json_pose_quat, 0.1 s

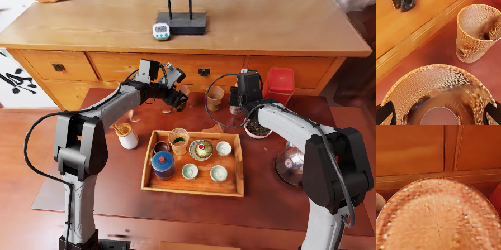R 567 -162 118, 83 -4 -56, -6 -100 -2, 56. L 566 85 110, 52 -59 -62, -74 -68 2, 76. Camera 13 -1 698, 56 6 -83, 6 -100 -3
{"right": {"position": [0.567, -0.162, 0.118], "rotation": [0.007, 0.883, -0.033, 0.469], "gripper": 0.056}, "left": {"position": [0.566, 0.085, 0.110], "rotation": [0.184, 0.826, -0.357, 0.396], "gripper": 0.076}}

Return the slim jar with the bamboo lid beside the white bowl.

{"right": {"position": [0.563, -0.172, 0.102], "rotation": [0.027, 0.880, -0.041, 0.473], "gripper": 0.052}, "left": {"position": [0.596, 0.061, 0.113], "rotation": [0.205, 0.796, -0.383, 0.422], "gripper": 0.072}}
